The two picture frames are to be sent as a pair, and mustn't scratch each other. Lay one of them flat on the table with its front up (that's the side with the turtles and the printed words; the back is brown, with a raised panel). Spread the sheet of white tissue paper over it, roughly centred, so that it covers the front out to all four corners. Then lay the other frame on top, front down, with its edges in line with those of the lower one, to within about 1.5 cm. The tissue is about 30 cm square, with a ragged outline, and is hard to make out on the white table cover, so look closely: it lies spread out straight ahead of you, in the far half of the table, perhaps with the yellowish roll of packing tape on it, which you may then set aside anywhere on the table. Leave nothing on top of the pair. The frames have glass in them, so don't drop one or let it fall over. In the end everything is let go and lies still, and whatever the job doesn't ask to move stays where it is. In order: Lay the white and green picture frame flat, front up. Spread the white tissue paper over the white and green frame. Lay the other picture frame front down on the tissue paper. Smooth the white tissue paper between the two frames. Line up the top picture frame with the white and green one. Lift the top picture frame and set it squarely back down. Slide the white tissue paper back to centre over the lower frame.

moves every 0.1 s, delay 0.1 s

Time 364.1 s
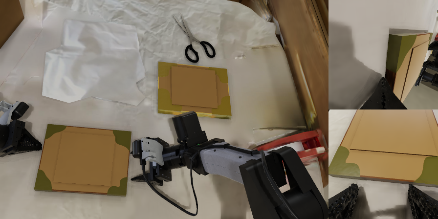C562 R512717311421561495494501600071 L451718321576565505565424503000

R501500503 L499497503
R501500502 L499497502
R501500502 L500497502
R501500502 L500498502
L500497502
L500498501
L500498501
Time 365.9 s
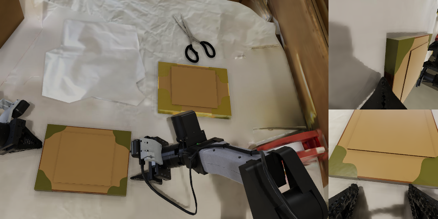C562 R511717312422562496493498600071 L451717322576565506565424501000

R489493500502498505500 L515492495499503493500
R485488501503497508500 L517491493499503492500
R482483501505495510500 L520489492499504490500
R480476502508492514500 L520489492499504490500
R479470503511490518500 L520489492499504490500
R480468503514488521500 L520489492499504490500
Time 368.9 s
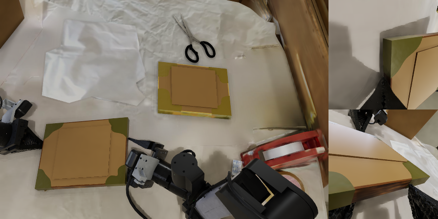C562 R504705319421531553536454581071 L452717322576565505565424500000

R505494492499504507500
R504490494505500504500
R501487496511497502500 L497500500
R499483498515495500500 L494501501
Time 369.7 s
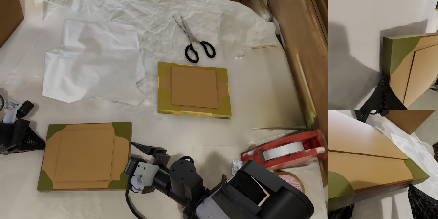C562 R507708317425534556532444576071 L453717322577564504564423500000

R495478496520488498500 L497501501
R494477495520487498500 L497502501
R493476495520486498500 L497502501
R493474496520486499500 L497502501
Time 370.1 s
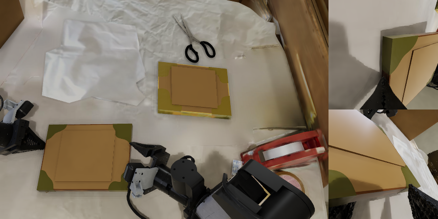C562 R507708318424534555520431570071 L453716322577564504564423501000

R492474497519486499500 L497502501
R492476497518486498500 L498502501
R491476497518485498500 L498502501
R490478496517483498500 L499502501
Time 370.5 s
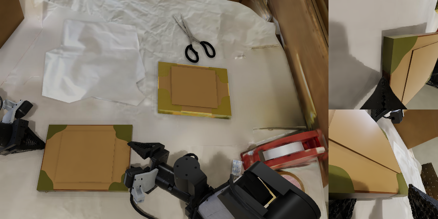C562 R507706318421532552507421560071 L453716322577564504564423501000

R490480494516482498500 L499502501
R490482493515481498500
R491482493515480499500
R491482493515480499500
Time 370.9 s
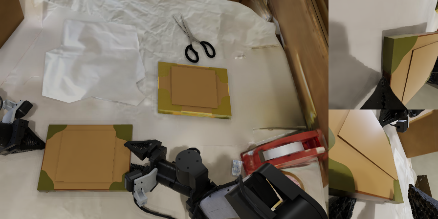C562 R506705317417533545493414551071 L453717322577564504564423501000

R491482493515480499500
R490481493515480500500
R491481494516480500500
R491482494516481500500
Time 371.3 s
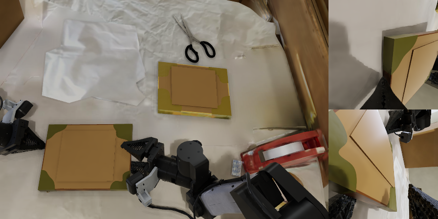C562 R505705317413534536480410539071 L453717322577564504564423501000

R491482493516482499500
R490482492517482499500
R490480493517482500500
R490480495515484501500
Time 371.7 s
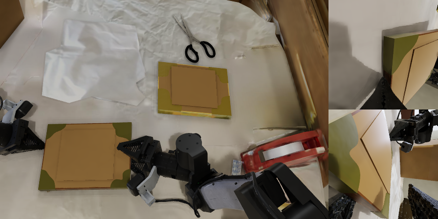C562 R503704317411536528470407523071 L453717322576564504564424501000

R491479496513486503500
R492478497511488504500
R493479497508491505500
R494479497506493505500
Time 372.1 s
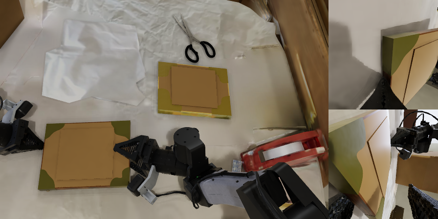C562 R502703317410536523465407511071 L453717322576565504565424501000

R495480497504494506500
R495480497503495506500
R495481497503495506500
R495481497503495506500
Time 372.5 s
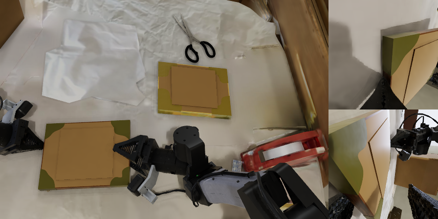C562 R501702317409536522465407509071 L453717322576565504565424501000

R496483498503496506500
R497488499502497504500
R498492499501499503500
R498494500
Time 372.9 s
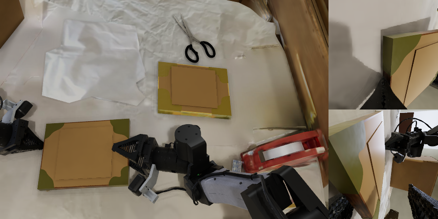C562 R501699316407533519468406506071 L452717322576565504565424501000

R499496501
R499498501
hold
hold
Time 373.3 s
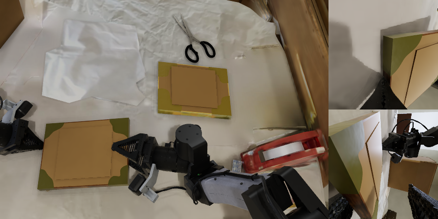C562 R500697316407531519469405504071 L452717322576565504565424501000

R501502501
R501502501
R501502501
R501502501
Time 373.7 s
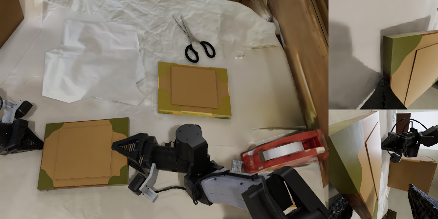C562 R500697317407530519470405505071 L452717322576565504565424501000

R501502501
R501502501
R501502500
R501502501501500500460 L496496495499501499540
R501502500502500500460 L491492491498502499540
R501505499503500499460 L481487490500505501536
R502509498503499498468 L466489488501506508512
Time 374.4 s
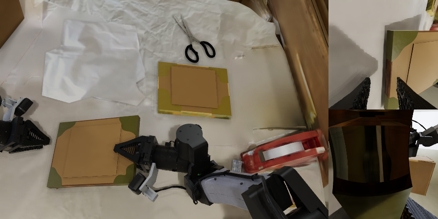C562 R500696317406529520471404504027 L454713322581559504559419500041

R503512497504499498478 L462486491505509510506
R503513498505499498482 L465483492508513510500
R502511497506498498482 L473484493511517510500
R501507499507498499482 L479487493513519511500
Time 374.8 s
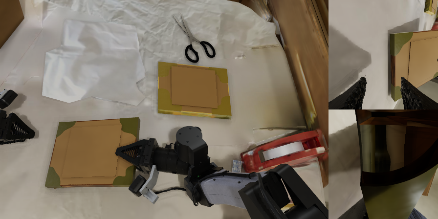C562 R501699316407531520469405503018 L444709326578563506563423489050

R501500499506499501490 L483491492513520511500
R502493499504499502490 L484492491513521511500
R501479500503498505490 L483492493514521511500
R500464501502497509490 L482492494514521511500
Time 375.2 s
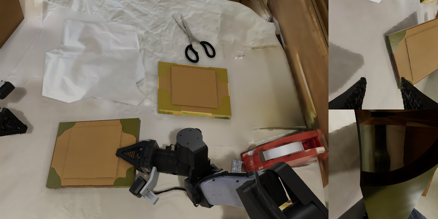C562 R501699316407530521469405501018 L440704329574567505564432464050

R499452502500496513490 L482493493513521511500
R497446501498494515490 L482493493513521511500
R494454500498493513490 L482494493513521511500
R494460499499493511490 L482494493513521511500
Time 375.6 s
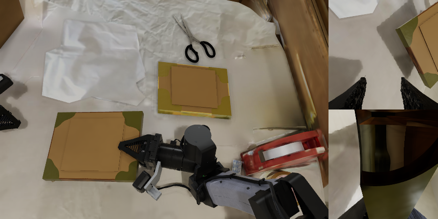C562 R502690318405522521478402502018 L436700332570571506559447440050

R495470498493495510490 L482494493512521511500
R496476498487497509490 L481493494513521511500
R497479499474500510490 L481494494512520511500
R497480500464502511490 L481494493512520511500
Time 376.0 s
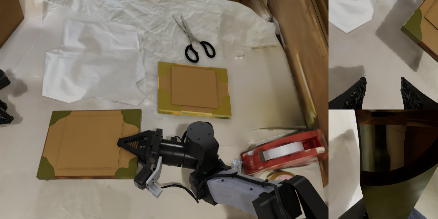C562 R501686317403518518484402514018 L433696335566575507550464421050

R497480501450504513490 L482494493512520511500
R497480501441506514490 L482493494513521511500
R497480501434507515490 L482492495513521511500
R497481501430508515490 L482491495513521511500
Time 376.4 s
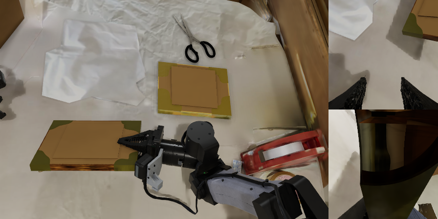C562 R501686317403518517496421561018 L429693338562578510536483408050

R497481501450505512490 L485495492508515509500
R497481501454505512490 L486497491506513508500
R497481501457504511490 L487497490505512508500
R498481501457504511490 L487495492506512508500
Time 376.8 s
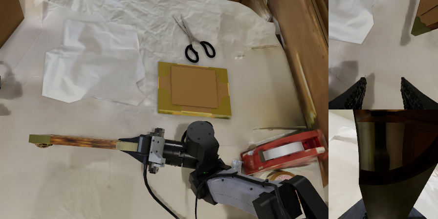C562 R500686316403518517511467594018 L427691340559580512522499403050

R498481501470502509490 L488496491503509507500
R497481501468502510490 L488495491503508507500
R497481501463503510490 L488495491503507507500
R497481501460504511490 L488495491503507507500
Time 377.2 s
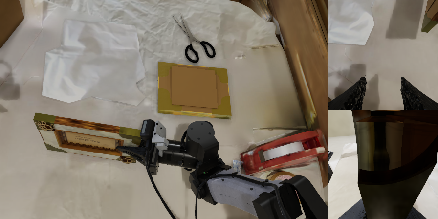C562 R500686316403518517519506598018 L425689341558580514514508401050

R497481501450505512490 L489494492502505506500
R497481501442506513490 L489493492501504506500
R497481501435507514490 L490494491499502505500
R497481501431508515490 L491496489498501505500
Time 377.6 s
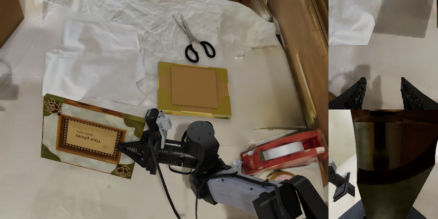C562 R500685315403518517524557579018 L424688343557581516509513401050

R497482501435507514490 L492498488496501504500
R498482501440507513490 L493498488496500504500
R498482501453505512490 L493498488496500504500
R498482501464503510490 L493499488496500504500
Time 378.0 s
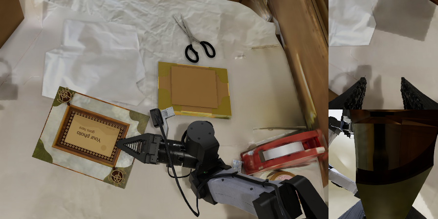C562 R500684315403518517521595523018 L424688343557581516508514401050

R498482501479501508490 L494498489497500503500
R498482501491499506490 L496497492498500503500
R498482501499498505490 L498496495
R498482501503498504490 L500495498
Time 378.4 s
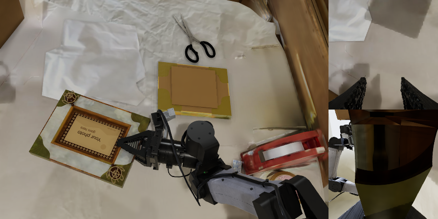C562 R500684315403518517517598495018 L422689340555583513508510401050

R497482502505497504490 L501495500
R497482502506497504490 L501495501
R498483502506498503490 L501496501
R499487501505498503490 L501498501
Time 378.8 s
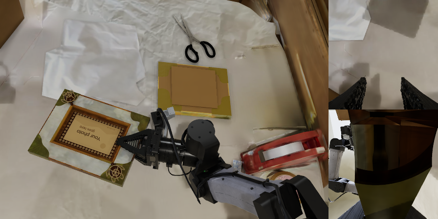C562 R500682316403516516515599494018 L422688340554583513508510401050

R499491500504499502490
R499496500
hold
hold
